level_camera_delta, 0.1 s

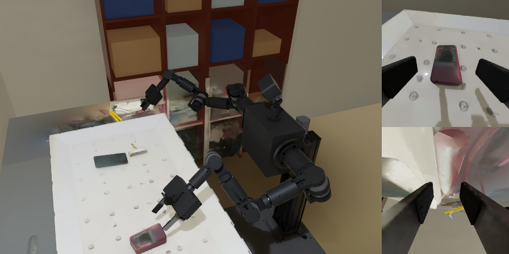R -330 1202 1998, -65 73 -22, 34 1 -94, 37. L -115 1021 867, -69 62 -38, -48 0 88, 86. Base. Head -17 40. Camera 1241, 0 56 83, 100 0 0

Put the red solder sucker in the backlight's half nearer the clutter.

R503504500500500498499 L500500500500500500500 B500500500 E500500
